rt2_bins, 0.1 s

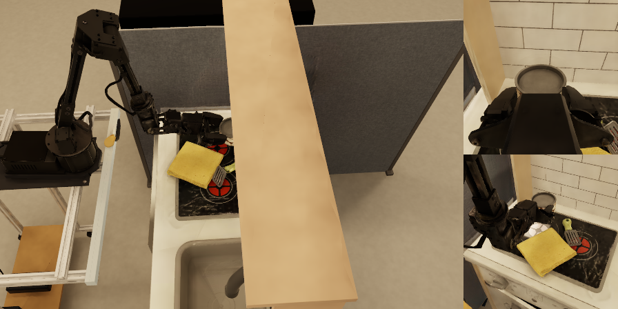R 328 65 78, 95 15 -27, 15 -99 0, 53. Camera 357 -598 871, 0 60 -80, 100 0 0

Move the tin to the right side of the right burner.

0 127 117 129 127 128 127 27
